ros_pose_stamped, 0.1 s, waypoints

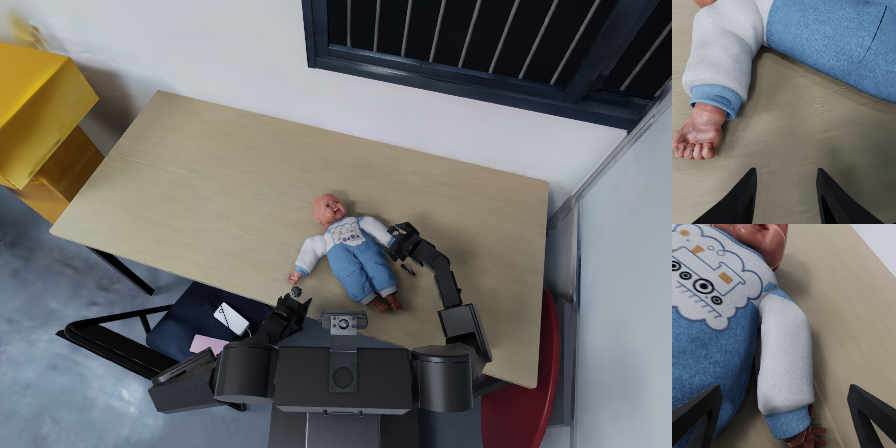R 517 -157 110, 66 53 -54, 74 -60 30, 84. L 309 134 60, 73 -42 -53, -50 -87 0, 39. Camera -131 -4 1321, 50 3 -87, 2 -100 -2
right_pose: {position: {x: 0.5170, y: -0.1572, z: 0.1103}, orientation: {x: -0.758, y: -0.439, z: -0.476, w: 0.076}}
right_gripper: {position: 0.0837}
left_pose: {position: {x: 0.3090, y: 0.1344, z: 0.0597}, orientation: {x: 0.845, y: -0.227, z: 0.467, w: 0.126}}
left_gripper: {position: 0.0388}

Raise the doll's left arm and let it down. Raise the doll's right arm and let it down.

right_pose: {position: {x: 0.5392, y: -0.1494, z: 0.0985}, orientation: {x: -0.730, y: -0.519, z: -0.437, w: 0.082}}
right_gripper: {position: 0.0817}
left_pose: {position: {x: 0.3039, y: 0.1869, z: 0.0622}, orientation: {x: 0.842, y: -0.203, z: 0.486, w: 0.112}}
left_gripper: {position: 0.0566}
